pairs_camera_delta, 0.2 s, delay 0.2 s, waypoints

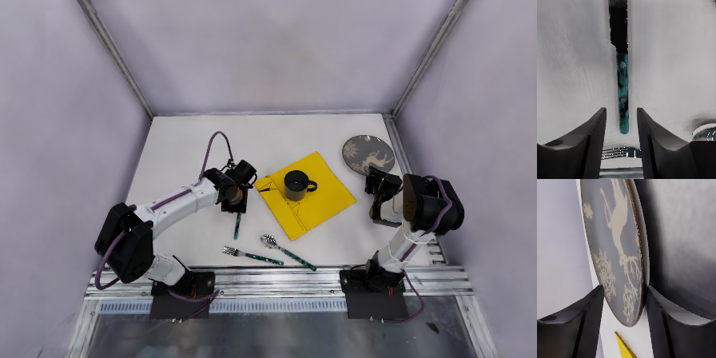R 410 -24 962, 33 -55 77, -1 81 58, 38. L -111 107 847, 3 21 98, 100 9 -5, 28. Camera 855, -2 -51 -86

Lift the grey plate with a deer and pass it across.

R: position x=+6 y=-1 z=+8 rotation rx=-1.9 ry=+0.5 rz=+1.1 grip=-1 | L: position x=+1 y=-8 z=-11 rotation rx=+1.1 ry=+1.2 rz=-0.6
